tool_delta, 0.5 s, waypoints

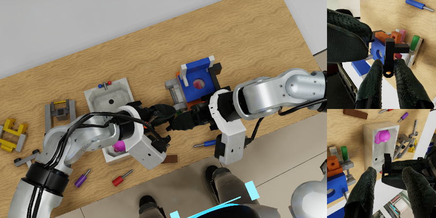R 40 728 173, -64 77 -5, -71 -62 -33, 32. L 5 751 194, 70 62 36, -55 78 -28, 12. Camera 951, 0 97 26, 100 0 0

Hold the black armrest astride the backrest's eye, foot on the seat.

R502501521501500501501 L501487495504499502488
